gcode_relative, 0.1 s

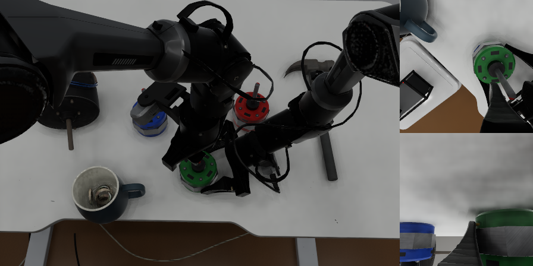R 260 -20 22, -14 74 -66, -98 -19 0, 70. L 258 -6 124, 0 0 -100, 77 -63 0, 30. Camera 4 -7 685, 45 0 -89, 1 -100 1

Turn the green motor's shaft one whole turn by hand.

T1 G91 G1 X0.0 Y0.0 Z0.0 A0.0 B0.0 C0.0 S58.0
T2 G91 G1 X0.0 Y0.0 Z0.0 A0.0 B0.0 C0.0 S26.2
